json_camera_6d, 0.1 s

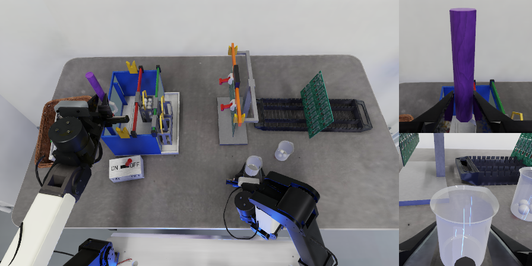R 188 119 881, 19 -76 62, 98 15 -12, 48. L -255 -90 652, 0 -78 62, 100 -1 -2, 18. Camera 870, -2 -48 -88
{"right": {"position": [0.188, 0.119, 0.881], "rotation": [0.001, -0.635, -0.773, 0.981, 0.150, -0.121], "gripper": 0.048}, "left": {"position": [-0.255, -0.090, 0.652], "rotation": [-0.020, -0.623, -0.782, 1.000, -0.012, -0.016], "gripper": 0.018}}

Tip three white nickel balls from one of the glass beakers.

{"right": {"position": [0.187, 0.120, 0.883], "rotation": [0.005, -0.630, -0.777, 0.983, 0.148, -0.113], "gripper": 0.004}, "left": {"position": [-0.255, -0.090, 0.652], "rotation": [-0.020, -0.623, -0.782, 1.000, -0.013, -0.016], "gripper": 0.000}}
